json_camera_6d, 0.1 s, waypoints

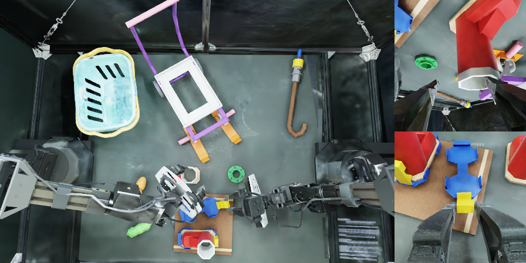R 99 231 791, -83 28 47, -25 -96 14, 22. L -11 141 736, 37 -15 92, -68 -71 16, 58. Camera 866, -1 -15 -99
{"right": {"position": [0.099, 0.231, 0.791], "rotation": [-0.495, 0.001, -0.869, -0.246, -0.959, 0.139], "gripper": 0.022}, "left": {"position": [-0.011, 0.141, 0.736], "rotation": [-0.629, 0.686, 0.366, -0.682, -0.713, 0.165], "gripper": 0.058}}

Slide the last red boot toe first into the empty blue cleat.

{"right": {"position": [0.098, 0.231, 0.790], "rotation": [-0.495, 0.000, -0.869, -0.247, -0.959, 0.140], "gripper": 0.000}, "left": {"position": [-0.039, 0.148, 0.715], "rotation": [-0.642, 0.686, 0.342, -0.696, -0.708, 0.115], "gripper": 0.059}}
